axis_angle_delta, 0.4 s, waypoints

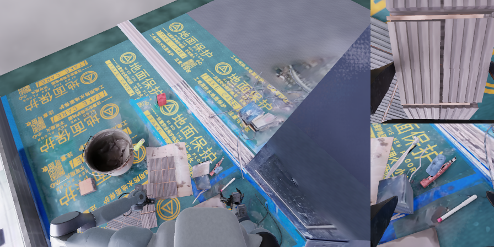R 288 -206 222, 78 14 -61, 16 -99 -2, 101. L 217 322 91, 2 -1 -100, 17 -98 1, 97. Camera 57 42 1520, 48 2 -88, 0 -100 -2

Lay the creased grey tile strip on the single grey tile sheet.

left position: -10.5 10.7 -1.9; rotation: 0.49 0.85 0.22 1.2; gripper: 5.6
